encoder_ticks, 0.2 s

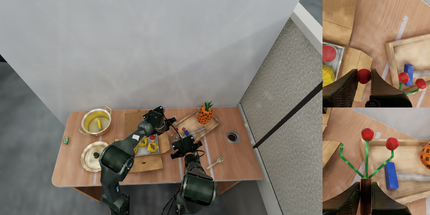R joints -18 80 -10 -37 -28 -2, 280 -166 60, 77 10 -63, 32 -91 25, 14. L joints -33 102 -73 -3 48 -56, 336 -62 108, 24 -18 -95, 40 -88 26, 17. Camera -122 -37 1001, 56 -2 -83, -3 -100 0
1844,2956,1937,1627,1724,2031,14,1670,3211,1223,2011,2598,1416,17

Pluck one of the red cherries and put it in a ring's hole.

1844,2956,1937,1627,1724,2031,9,1678,3204,1275,2020,2622,1437,14
